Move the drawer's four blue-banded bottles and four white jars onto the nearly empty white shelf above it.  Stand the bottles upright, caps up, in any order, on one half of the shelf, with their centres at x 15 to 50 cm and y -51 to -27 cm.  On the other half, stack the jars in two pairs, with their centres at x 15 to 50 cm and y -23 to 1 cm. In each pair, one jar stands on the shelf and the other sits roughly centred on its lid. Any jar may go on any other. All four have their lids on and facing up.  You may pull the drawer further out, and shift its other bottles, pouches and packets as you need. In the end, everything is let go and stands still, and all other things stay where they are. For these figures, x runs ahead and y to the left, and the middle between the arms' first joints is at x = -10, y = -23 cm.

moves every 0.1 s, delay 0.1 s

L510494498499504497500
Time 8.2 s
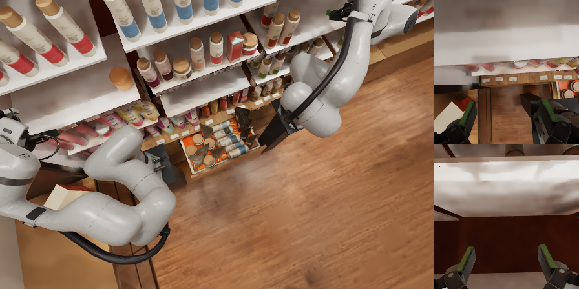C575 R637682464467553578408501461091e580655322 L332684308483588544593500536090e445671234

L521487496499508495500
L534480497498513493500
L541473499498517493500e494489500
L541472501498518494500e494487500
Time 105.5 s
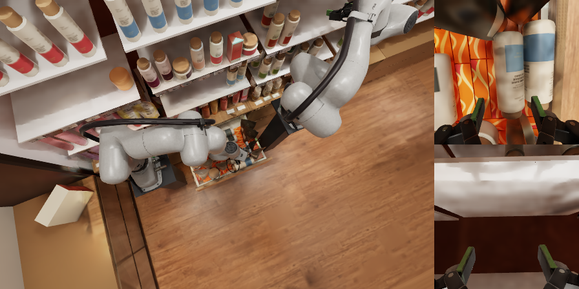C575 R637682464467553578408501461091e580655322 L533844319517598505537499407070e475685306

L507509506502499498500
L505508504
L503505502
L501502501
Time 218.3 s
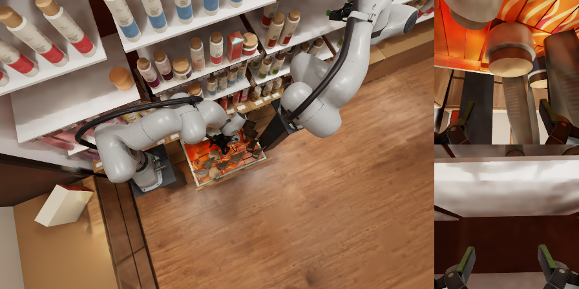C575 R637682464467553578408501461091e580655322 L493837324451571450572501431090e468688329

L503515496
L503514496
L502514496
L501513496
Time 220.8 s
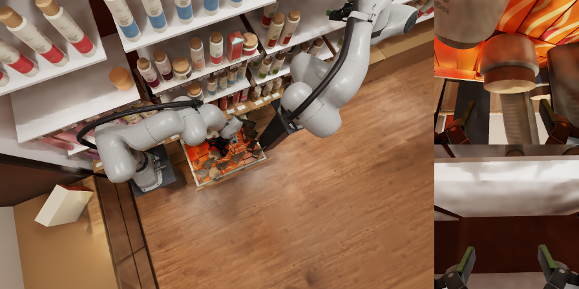C575 R637682464467553578408501461091e580655322 L491846321452571448574500433090e468695329

L503520499
L503520499
L503519499
L504517499
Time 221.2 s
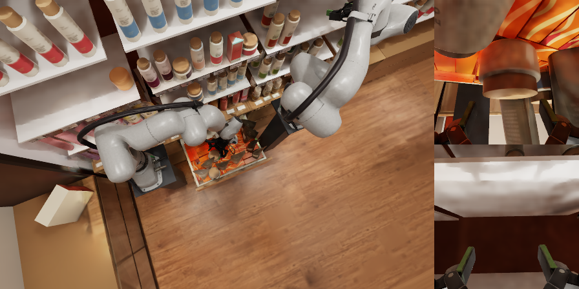C575 R637682464467553578408501461091e580655322 L491849321452571448574500433090e468698329

L504514500
L504512500
L504511501
L504510501
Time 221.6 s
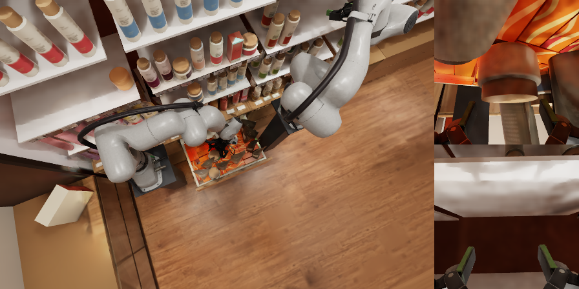C575 R637682464467553578408501461091e580655322 L491850320453571448574500433090e468699329

L504510501
L503509500
L501507500
L500504501501500501460
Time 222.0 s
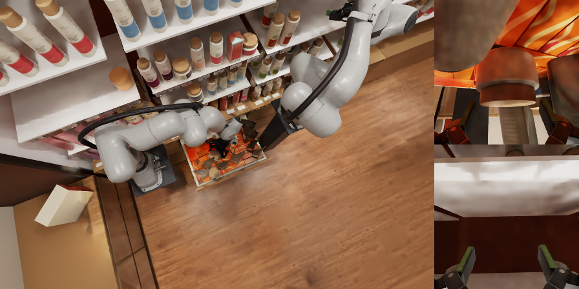C575 R637682464467553578408501461091e580655322 L492852320453571448574500433090e468701329

L500501502501500501460
L500499502501500501460
L499498501501500501460
L498498501501500501460
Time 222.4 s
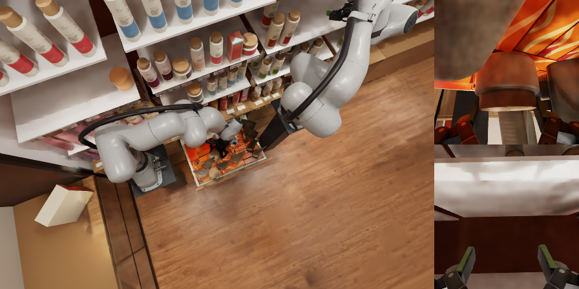C575 R637682464467553578408501461091e580655322 L492853320453572448574500433075e468702328

L498498500500500501460
L498498500
L498498500
L499498500
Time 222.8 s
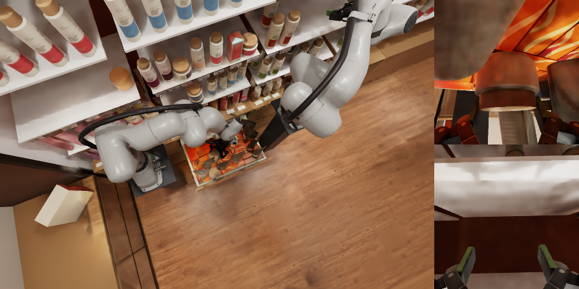C575 R637682464467553578408501461091e580655322 L492853320453572449574500432075e468702329

L499498500
L499498500
L499498500
L499498500
L499498499
L499498499
L500498499
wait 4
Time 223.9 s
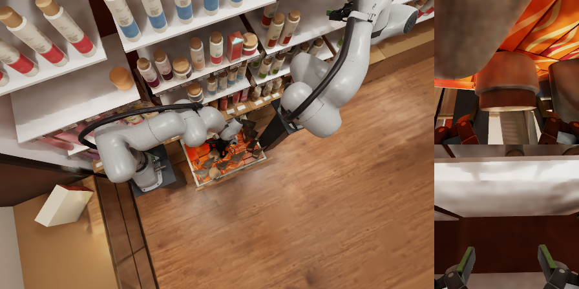C575 R637682464467553578408501461091e580655322 L492853321452571448574501433076e468702329

L499491503
L498482507
L496473512
L493464515
L490458516
L488455516500502500490
L484452516500506500490
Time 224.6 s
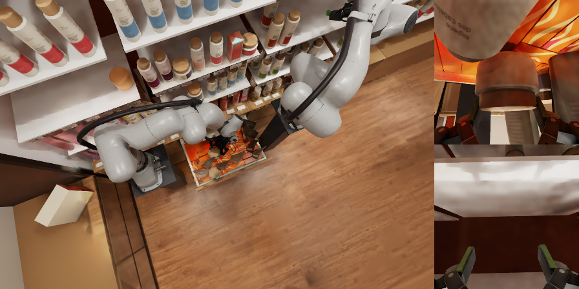C575 R637682464467553578408501461091e580655322 L492847325453571448575501433076e467696331

L482451516500511499490
L478447517500517499490
L475444517500523499490
L473442517501526499490
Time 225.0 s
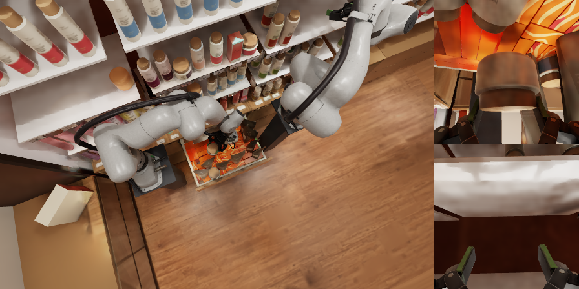C575 R637682464467553578408501461091e580655322 L489835330448571453568501426076e466686332

L473442517501528498490
L473444516501529498490
L473445515500529498490
L473447516500529499490
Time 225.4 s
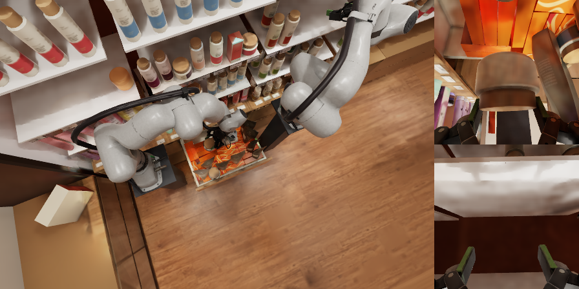C575 R637682464467553578408501461091e580655322 L483821336438572469546501411076e465672328

L474448516500529499490
L475448516499529498490
L476449516499529498490
L477449516499528498490
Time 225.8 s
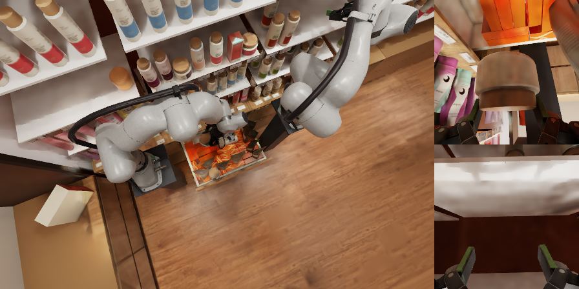C575 R637682464467553578408501461091e580655322 L477808341431572487519501402076e462660323

L477450517499528498490
L478451516498529497490
L479452516498529497490
L479452515498529497490
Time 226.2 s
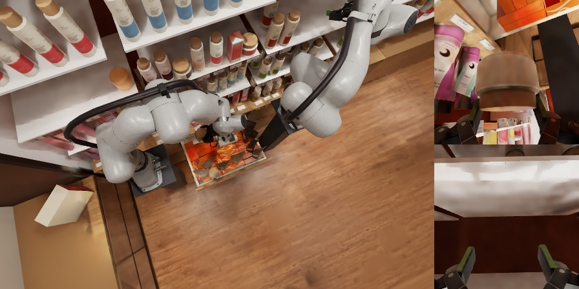C575 R637682464467553578408501461091e580655322 L471796347430571506492501400076e457648319

L480452515498529498490
L480452514497529498490
L481453514497529498490
L481454514497529498490
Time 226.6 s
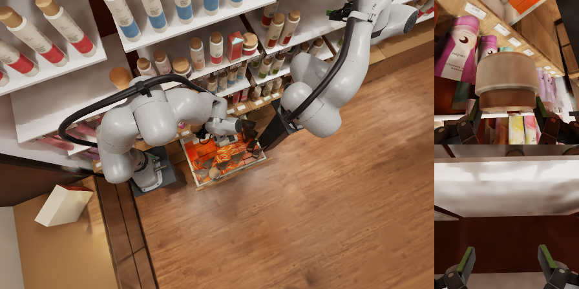C575 R637682464467553578408501461091e580655322 L466784353433570525465500406076e448636314

L481454514497529498490
L480455514496529498490
L480455513496529498490
L480457514496529499490
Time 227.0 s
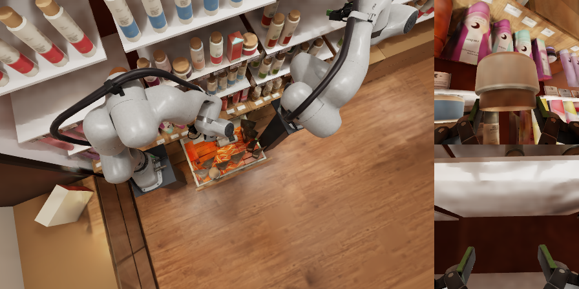C575 R637682464467553578408501461091e580655322 L460772360442570542440499420076e437626310

L480458514496529499490
L479462516496529499490
L478465519496529499490
L476475524495528499490
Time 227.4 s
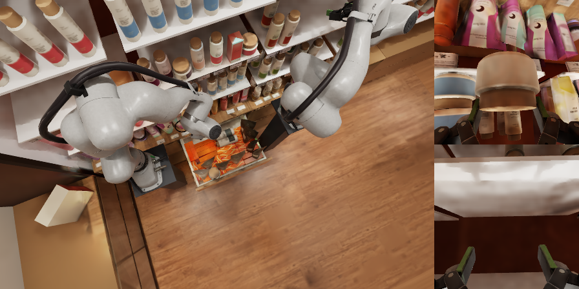C575 R637682464467553578408501461091e580655322 L455762367454568557420497440076e422619307

L475483527495527499490
L481490518495520499490
L482496514496518498490
L486498512497518497490
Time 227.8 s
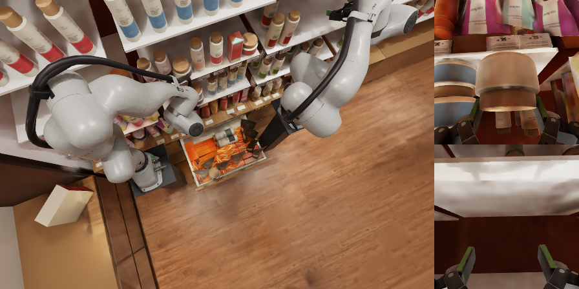C575 R637682464467553578408501461091e580655322 L447758376468569565408495460076e409615306

L488499511497518496490
L491498506497512496490
L492497504498509495490
L496495503499508495490
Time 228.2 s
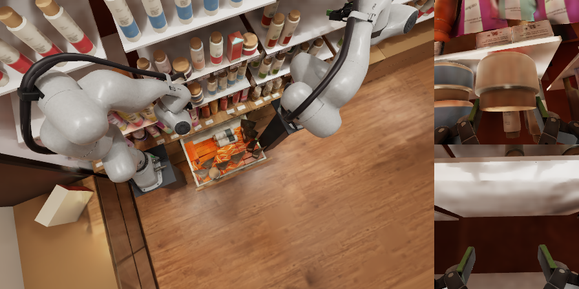C575 R637682464467553578408501461091e580655322 L442760381478570568403495475076e405614307

L498496503499508494490
L498496502499506495490
L499497502499504495490
L500498502499503496490
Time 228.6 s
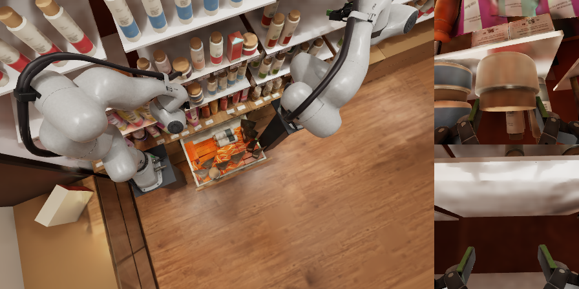C575 R637682464467553578408501461091e580655322 L440760383485570570402497481076e403614307

L501499502499502496490
L501501502498502497490
L502501500498501497490
L502501499498501498490
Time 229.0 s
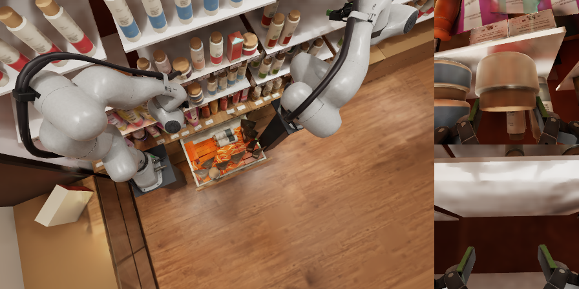C575 R637682464467553578408501461091e580655322 L440760385487570570402499483076e403614308

L503500499
L503500499
L503500499
L503500499
L503500499
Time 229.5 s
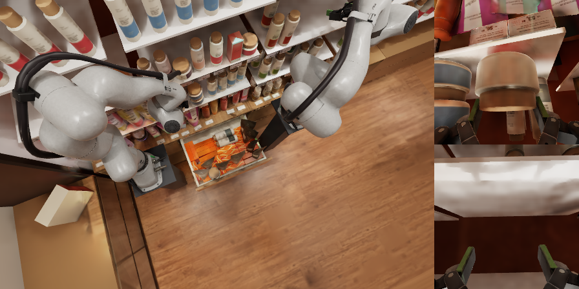C575 R637682464467553578408501461091e580655322 L440761385488570570401499483076e403614308

L503499500
L503498501
L503498501
L503498501
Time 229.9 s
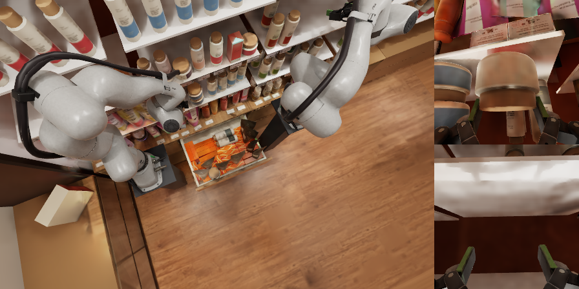C575 R637682464467553578408501461091e580655322 L440761384488572569401500483076e402614308

L503498501
L502498500
L501499500
hold
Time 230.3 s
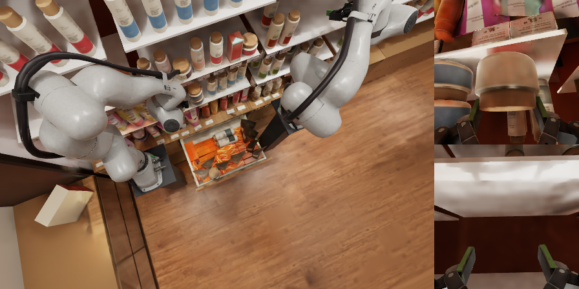C575 R637682464467553578408501461091e580655322 L440761385489571569401500483076e402614308

hold
hold
L499502504
L499504508
L499505508
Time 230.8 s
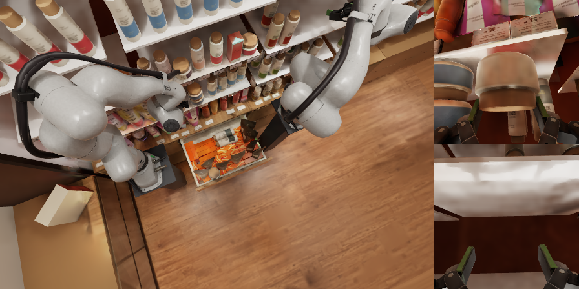C575 R637682464467553578408501461091e580655322 L440761385489571569401500484076e402614308

L498508509
L498511508
L497513509
L497514508
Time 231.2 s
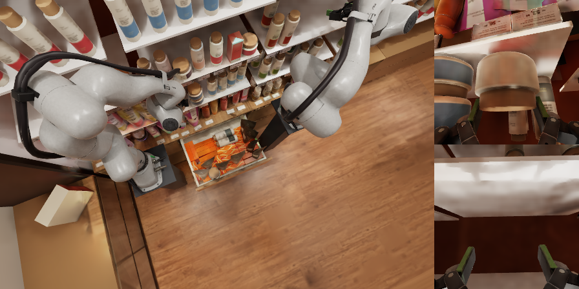C575 R637682464467553578408501461091e580655322 L440760387490571570401502485076e402614308

L497517507
L497519506
L497519505
L497517504498499501490
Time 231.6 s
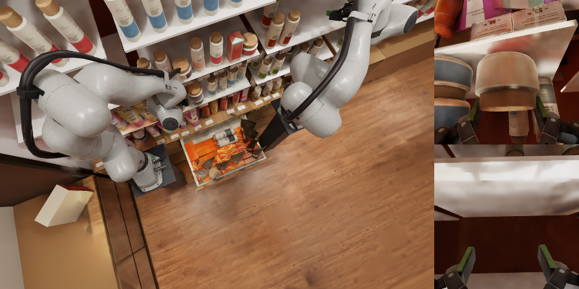C575 R637682464467553578408501461091e580655322 L440761388490570570401502485076e404615310

L498514503
L498512503
L498510502
L497510502
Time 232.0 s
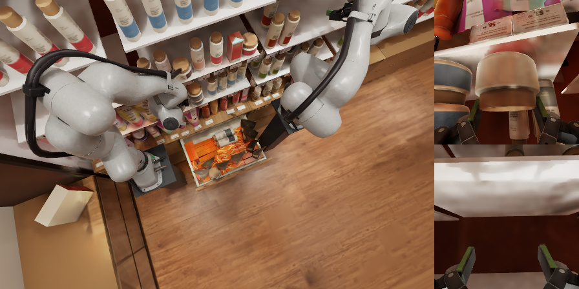C575 R637682464467553578408501461091e580655322 L440763389490571570401502485076e407615311

L497509502
L498507502499499501515
L500505501499499501515
L501502500500500500515
